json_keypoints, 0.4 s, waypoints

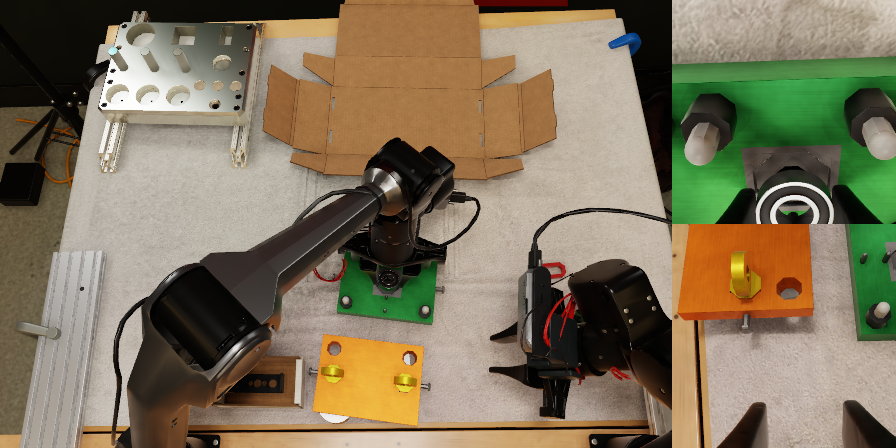R 128 -124 117, 8 64 -77, 99 -13 -1, 32. L 253 9 43, -24 4 -97, -13 -99 -1, 31. Camera 11 33 853, 37 6 -93, 0 -100 -7
{"right": {"points": [118.7, -200.4, 209.3, 102.6, -120.6, 117.4, 154.0, -127.3, 117.2]}, "left": {"points": [282.5, 4.2, 158.9, 250.0, -16.1, 42.3, 256.8, 34.4, 42.8]}}

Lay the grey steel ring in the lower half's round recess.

{"right": {"points": [118.9, -200.5, 209.3, 102.8, -120.7, 117.4, 154.0, -127.4, 117.1]}, "left": {"points": [285.9, 2.9, 151.8, 254.6, -5.6, 35.4, 258.5, 22.0, 35.7]}}
